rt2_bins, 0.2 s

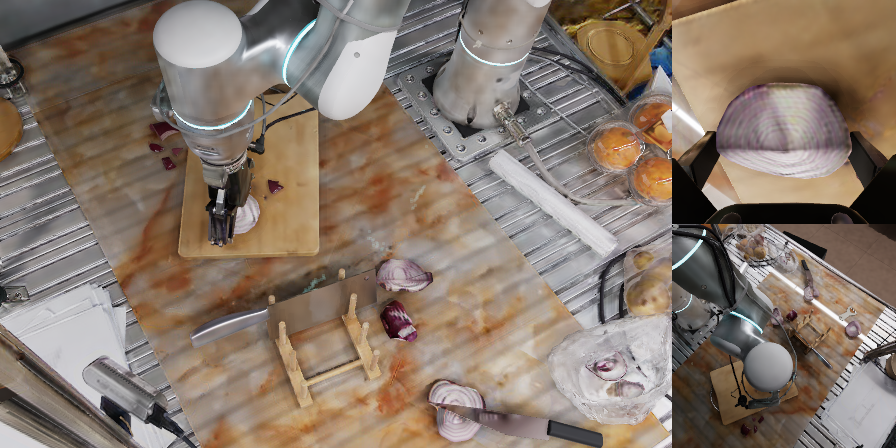R 513 39 32, 0 0 -100, -67 -74 0, 92. Camera 642 543 999, -25 -38 -89, -88 48 4

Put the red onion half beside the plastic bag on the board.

0 128 128 136 128 128 128 13
